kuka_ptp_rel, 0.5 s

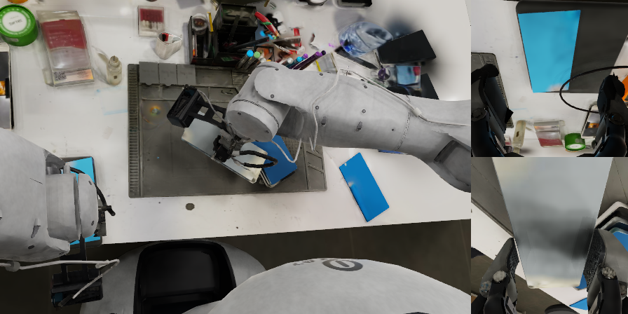R joints -8 -75 -14 -85 -11 18 73, 358 -14 85, 0 0 -100, 85 -53 0, 68. L joints -44 -59 85 -135 106 -22 -7, 210 272 124, 0 0 -100, -9 100 0, 89. Camera 154 199 856, 22 -28 -93, -6 -96 28

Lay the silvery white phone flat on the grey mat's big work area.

R: PTP_REL {A1 -1.24, A2 -8.00, A3 -3.70, A4 10.38, A5 2.36, A6 -3.41, A7 -4.21}
R: GRIP(51.8)
L: GRIP(89.8)
